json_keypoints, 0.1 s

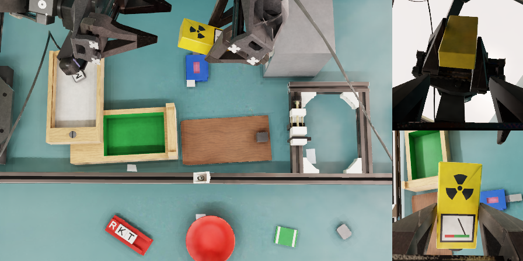R 83 -4 217, -22 63 -75, 94 -8 -35, 40. L 97 86 219, -21 -98 -4, 91 -18 -38, 56. Camera -162 14 804, 18 1 -98, 1 -100 -1
{"right": {"points": [110.2, -79.7, 306.6, 55.5, -2.1, 227.4, 111.4, -6.8, 206.7]}, "left": {"points": [122.8, 202.6, 224.4, 131.7, 78.6, 204.8, 62.4, 92.5, 233.8]}}

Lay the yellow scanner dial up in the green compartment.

{"right": {"points": [107.1, -76.1, 306.4, 70.9, -0.7, 219.8, 89.6, -2.1, 213.0]}, "left": {"points": [121.0, 205.5, 224.9, 131.2, 82.0, 204.0, 63.3, 94.2, 233.7]}}
